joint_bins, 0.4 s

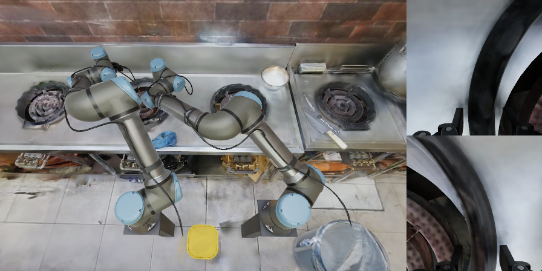R joints -40 -152 -42 -76 92 68, 646 265 19, 0 0 -100, -30 -95 0, 43. L joints -60 -138 -69 -64 92 41, 727 577 15, -1 -1 -100, -20 -98 1, 47. Camera -144 24 1051, 48 1 -87, 1 -100 0

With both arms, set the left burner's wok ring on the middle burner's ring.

128 127 128 129 128 128 125 128 127 127 130 128 128 136
